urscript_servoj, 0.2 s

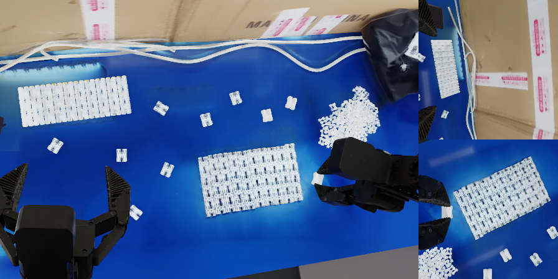R joints 12 -47 42 -131 8 67 28, 186 -173 48, 10 23 -97, 91 -41 0, 19. L joints 60 9 5 -143 4 26 -5, 258 228 188, 79 -11 -60, -16 -99 -2, 95. Camera 184 179 851, 11 -20 -97, -14 -97 19
servoj([0.2084, -0.8136, 0.7305, -2.2815, 0.1323, 1.1763, 0.4889]) # right
rq_move(204) # right
servoj([1.0422, 0.1533, 0.0839, -2.4981, 0.0682, 0.4460, -0.0816]) # left
rq_move(0) # left

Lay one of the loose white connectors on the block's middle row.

servoj([0.0874, -0.7453, 0.8255, -2.3059, 0.1684, 1.2929, 0.5276]) # right
rq_move(222) # right
